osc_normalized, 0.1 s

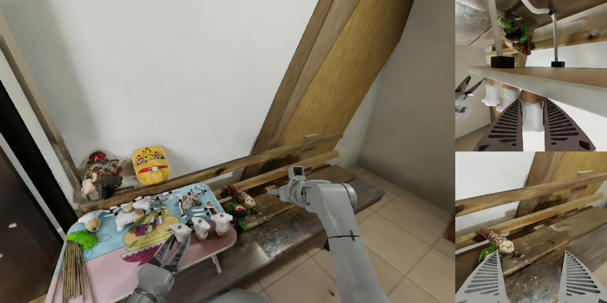R 508 -227 65, 76 0 -65, -1 -100 -1, 119. L 282 186 56, 95 -32 2, 33 94 -5, 43. Base. Camera -120 23 640, 86 0 -50, 0 -100 0

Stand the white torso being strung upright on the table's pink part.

[0.000, 0.000, 0.000, 0.000, 0.000, 0.000, -0.98, -0.007, -0.005, -0.011, 0.000, 0.000, 0.000, 0.35, 0.000, 0.000, 0.000]
